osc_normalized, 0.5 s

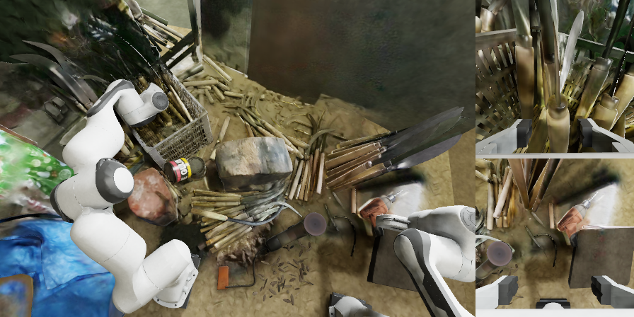R 337 -388 327, 3 0 -100, 0 -100 0, 78. L 654 757 241, 27 70 -67, 96 -22 16, 49. Camera 126 148 1159, 37 8 -92, 24 -97 1

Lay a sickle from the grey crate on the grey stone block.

[0.000, 0.000, 0.000, 0.000, 0.000, 0.000, -1.00, 0.012, 0.030, -0.032, 0.000, 0.000, 0.000, -0.27]
